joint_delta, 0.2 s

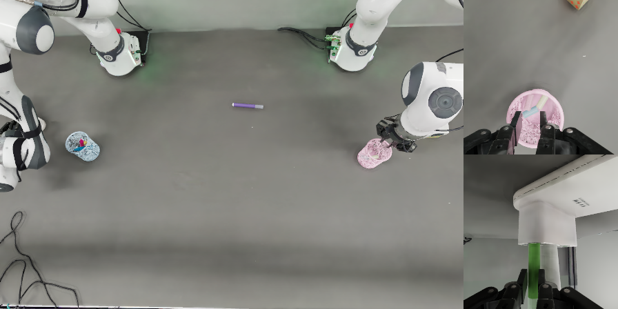R joints -3 44 -21 -101 -28 85 -30, 321 -837 113, -90 -31 -31, 33 -95 0, 14. L joints 47 3 -47 -137 12 131 -144, 460 536 149, -13 12 -98, 71 71 -1, 23. Camera 832 34 1057, -34 -4 -94, -1 100 -4

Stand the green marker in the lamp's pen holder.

R494513500509509515510486
